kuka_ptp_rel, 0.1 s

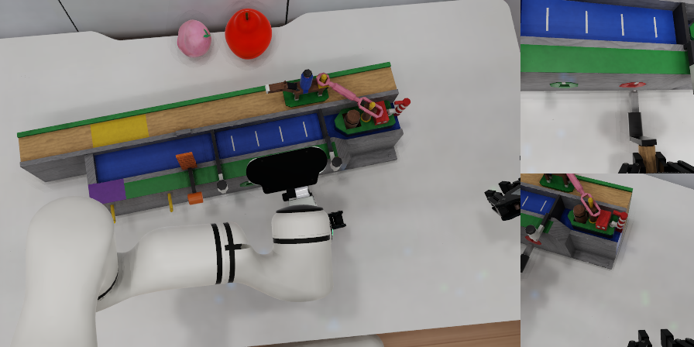R joints 15 41 -125 -119 72 47 21, 292 -315 171, 31 14 -94, 41 -91 0, 19. L joints -75 -112 147 78 129 69 81, 293 -56 82, 20 -17 -97, 8 -98 19, 17. Camera 165 48 932, 25 -3 -97, -12 -99 0

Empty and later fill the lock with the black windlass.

R: GRIP(18.2)
L: PTP_REL {A1 -0.59, A2 -0.27, A3 -0.24, A4 -1.36, A5 -0.53, A6 0.07, A7 0.79}
L: GRIP(0.0)
